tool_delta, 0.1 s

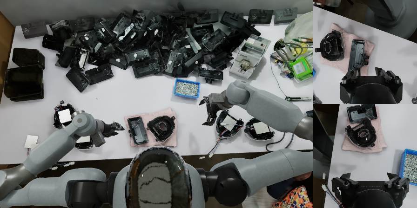R 217 1134 345, -37 93 -3, -8 0 100, 102. L -193 1178 270, 38 92 12, -81 39 -43, 41. Camera 1283, -1 94 34, 100 1 0

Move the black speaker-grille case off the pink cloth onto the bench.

R500500500500500500500 L504489504499499506499
